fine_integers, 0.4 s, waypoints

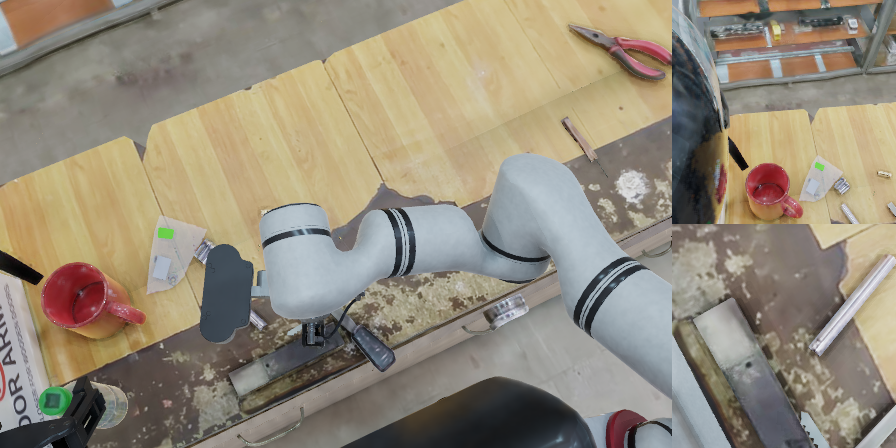R 271 7 62, -1 -1 -100, 89 -45 0, 20. L 239 233 413, 56 -8 -82, -13 -99 1, 63. Camera 135 44 911, 27 -13 -95, -43 -90 0
27086,706,6152,26716,16495,-149,2043,23921,23272,41293,29509,-1878,9178,6280

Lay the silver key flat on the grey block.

25000,4016,5682,27044,15961,-58,1026,23921,23272,41293,29509,-1878,9178,6280
